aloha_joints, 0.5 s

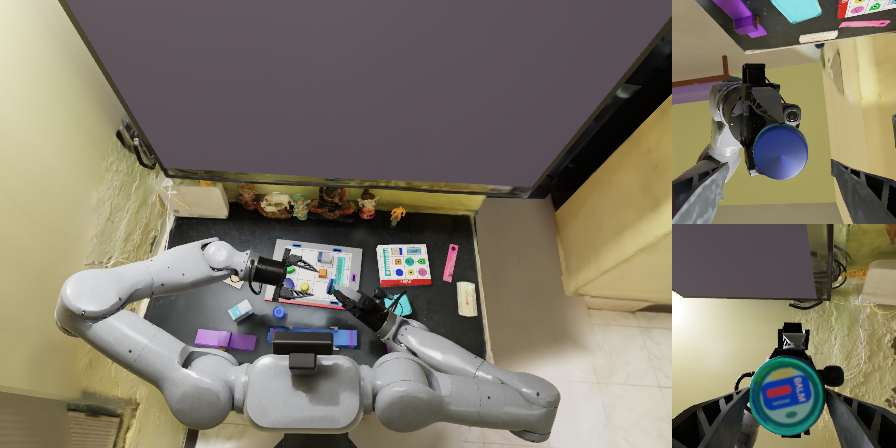R joints 49 10 -103 -134 130 5 44, 264 -62 271, 49 83 26, 13 22 -97, 43. L joints -42 -36 65 -121 98 29 42, 276 -5 285, -16 -96 -24, 98 -19 9, 62. Camera -88 -43 1285, 48 -2 -88, 1 -100 2
[-0.732, -0.626, 1.129, -2.105, 1.708, 0.514, 0.724, 0.75, 0.861, 0.174, -1.791, -2.344, 2.263, 0.088, 0.770, 0.52]

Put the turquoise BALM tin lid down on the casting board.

[-0.664, -0.703, 1.082, -2.150, 1.730, 0.531, 0.561, 0.76, 0.862, 0.174, -1.792, -2.346, 2.262, 0.088, 0.769, 0.40]
